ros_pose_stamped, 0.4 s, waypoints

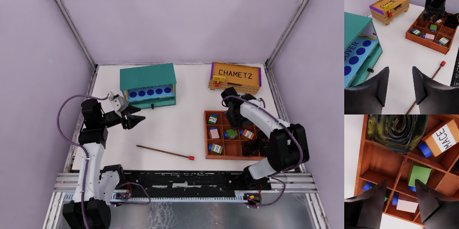R 279 -256 88, 22 -38 -90, -94 -33 -9, 54. L 235 185 262, 48 -87 -14, -87 -49 1, 43. Camera -159 29 954, 49 3 -87, 1 -100 -2
right_pose: {position: {x: 0.2789, y: -0.2555, z: 0.0876}, orientation: {x: 0.789, y: -0.572, z: 0.205, w: 0.092}}
right_gripper: {position: 0.0541}
left_pose: {position: {x: 0.2354, y: 0.1848, z: 0.2620}, orientation: {x: 0.653, y: -0.381, z: 0.563, w: 0.335}}
left_gripper: {position: 0.0431}

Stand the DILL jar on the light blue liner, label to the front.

right_pose: {position: {x: 0.2543, y: -0.2624, z: 0.0952}, orientation: {x: 0.765, y: -0.624, z: 0.136, w: 0.084}}
left_pose: {position: {x: 0.2352, y: 0.1845, z: 0.2619}, orientation: {x: 0.652, y: -0.383, z: 0.563, w: 0.334}}
left_gripper: {position: 0.0439}
